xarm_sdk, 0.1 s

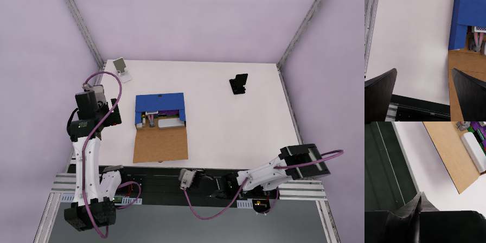R 50 20 80, 50 80 -35, 84 -34 43, 0. L 227 353 215, 71 15 -68, 21 -98 1, 83. Camera -187 29 930, 49 1 -87, 3 -100 0
right.set_servo_cartesian([49.9, 20.5, 80.1, 129.3, -56.5, 113.8])
right.set_gripper_position(0)
left.set_servo_cartesian([226.6, 352.9, 215.3, 179.4, -46.9, 12.6])
left.set_gripper_position(811)

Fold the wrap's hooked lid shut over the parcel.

right.set_servo_cartesian([47.7, 29.0, 91.5, 128.7, -58.4, 114.2])
left.set_servo_cartesian([235.2, 357.0, 229.8, 179.6, -51.0, 13.2])
left.set_gripper_position(816)
